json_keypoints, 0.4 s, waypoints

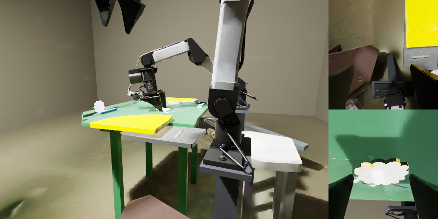R 364 -104 14, -16 -3 -99, 19 -98 0, 86. L 280 356 316, 49 1 -87, -1 -100 -2, 87. Camera -37 783 199, 39 -90 -20, -92 -40 0
{"right": {"points": [383.7, -100.2, 132.7, 353.9, -51.4, 14.5, 374.1, -155.9, 14.2]}, "left": {"points": [221.4, 355.2, 420.3, 279.2, 302.8, 314.6, 280.7, 409.8, 316.5]}}

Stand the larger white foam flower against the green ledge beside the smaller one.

{"right": {"points": [383.5, -100.3, 130.0, 353.3, -52.8, 11.9, 373.2, -155.3, 11.7]}, "left": {"points": [221.3, 355.2, 420.4, 279.2, 302.8, 314.7, 280.6, 409.8, 316.6]}}
